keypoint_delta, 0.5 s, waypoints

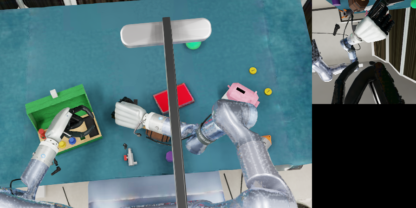R -95 1283 459, -5 90 42, -100 -5 -1, 61, tips -13 86 130, -24 136 147, -25 78 85, -39 80 71, -56 81 63. L -195 1146 373, 99 0 13, -13 -10 99, 22, tips 30 94 118, 54 117 139, 40 78 77, 54 79 64, 69 81 54. Camera 1331, 0 94 35, 100 0 0

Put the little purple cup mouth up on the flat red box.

R530464538431517440525513455t500500500i500499500 L566472533508555474476573418t503495507i500511502m500500500
